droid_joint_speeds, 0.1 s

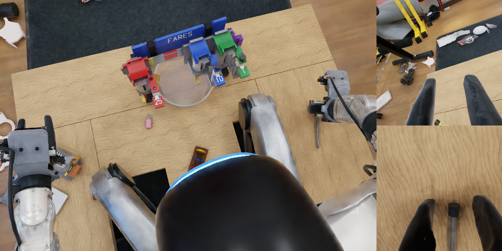R joints -22 -58 26 38 87 36 -5, 181 -374 195, 25 -13 -96, -44 -90 1, 36. L joints -4 65 17 -24 -39 27 -1, 336 246 431, 96 -11 -27, -22 -89 -40, 30. Camera 118 34 942, 21 -9 -97, -38 -92 0

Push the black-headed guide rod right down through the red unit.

[-0.17, 0.17, 0.10, 0.33, -0.16, -0.05, 0.16, 0.59, 0.00, 0.00, 0.00, 0.00, 0.00, 0.00, 0.00, 0.64]
